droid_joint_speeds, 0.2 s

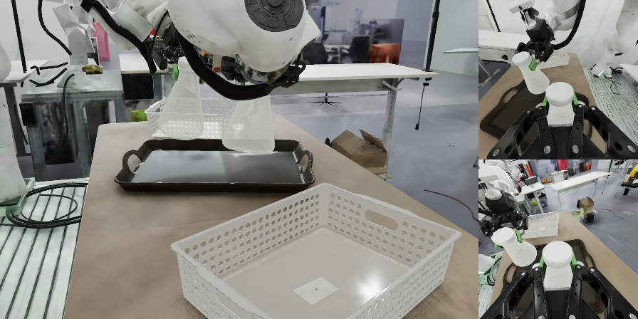R joints 12 15 19 -110 88 142 -106, 600 39 202, 24 89 -39, 94 -31 -13, 48. L joints -6 -4 2 -131 -73 106 117, 482 153 202, -1 -92 -38, -99 -5 15, 48. Camera 343 -731 327, 26 91 -33, 96 -27 0

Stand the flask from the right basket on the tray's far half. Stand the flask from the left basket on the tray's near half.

[0.00, 0.36, 0.10, 0.19, 0.50, -0.17, -0.86, 0.90, -0.06, 0.27, 0.00, -0.05, -0.32, -0.27, 0.75, 0.90]
